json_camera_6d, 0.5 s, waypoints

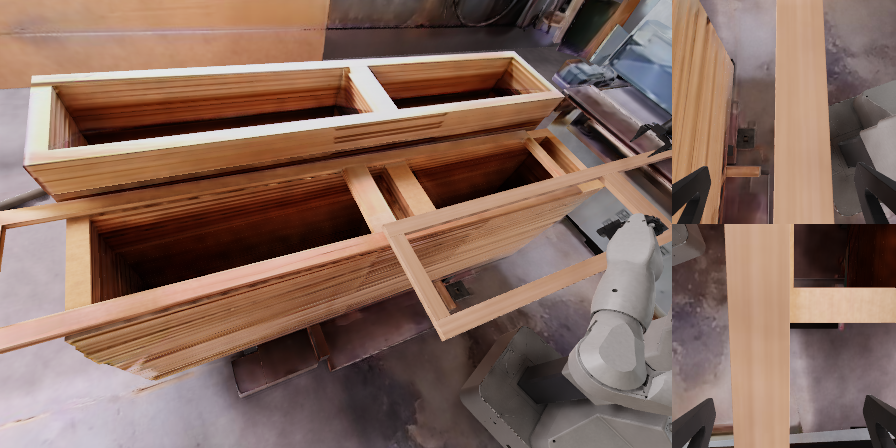R 1306 -326 1383, -40 58 71, -38 -81 45, 90. L 910 74 1046, 44 28 85, 37 81 -46, 89. Base. Camera 1775, 17 -55 -82
{"right": {"position": [1.306, -0.326, 1.383], "rotation": [-0.835, 0.083, -0.544, -0.376, -0.808, 0.453], "gripper": 0.090}, "left": {"position": [0.910, 0.074, 1.046], "rotation": [0.817, -0.520, -0.249, 0.372, 0.806, -0.461], "gripper": 0.089}, "base": [0.000, 0.000, 0.000]}

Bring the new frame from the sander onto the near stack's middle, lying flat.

{"right": {"position": [1.306, -0.326, 1.383], "rotation": [-0.834, 0.083, -0.545, -0.376, -0.808, 0.453], "gripper": 0.090}, "left": {"position": [0.910, 0.074, 1.046], "rotation": [0.817, -0.520, -0.250, 0.371, 0.805, -0.463], "gripper": 0.090}, "base": [-0.016, -0.019, 0.000]}
